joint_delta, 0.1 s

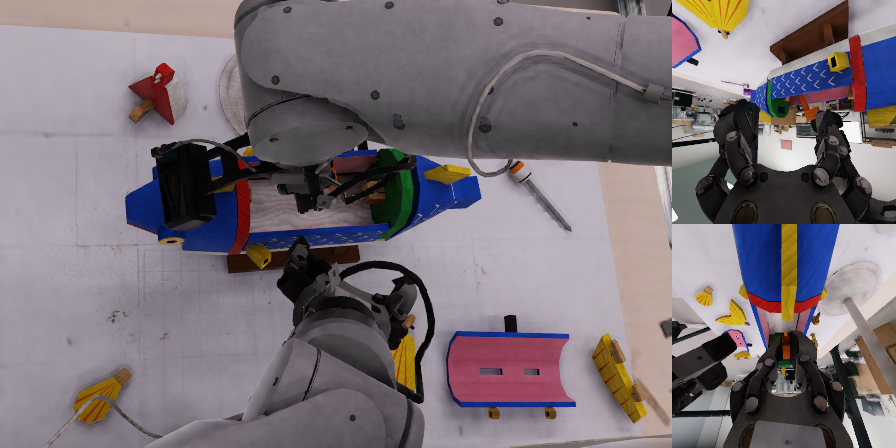R joints 1 -102 -36 -60 -4 -20 69, 384 20 161, 3 -23 -97, 99 13 0, 9. L joints 77 -67 -26 -113 -101 -37 54, 292 -12 168, 56 -31 -77, 48 88 0, 89. Camera 147 199 852, 26 -28 -92, -8 -96 27

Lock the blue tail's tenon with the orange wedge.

R511504506487508504508491 L500500500500500500500501
